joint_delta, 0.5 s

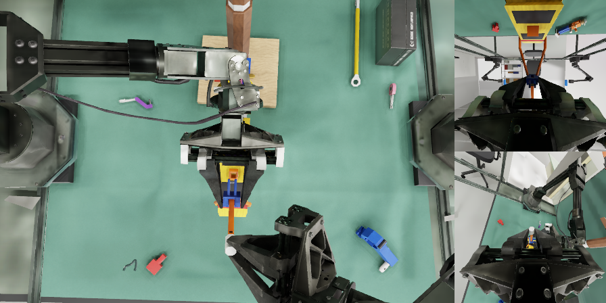R joints 41 7 -6 -58 63 41, -195 10 328, 29 83 -48, 87 -2 50, 14. L joints 6 24 -4 -59 87 -69, -125 17 214, -86 2 -50, -3 -100 1, 26. Camera -154 8 795, 17 3 -98, 1 -100 -3

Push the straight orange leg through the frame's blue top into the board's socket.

R477489575476453550487 L500500500499501500487
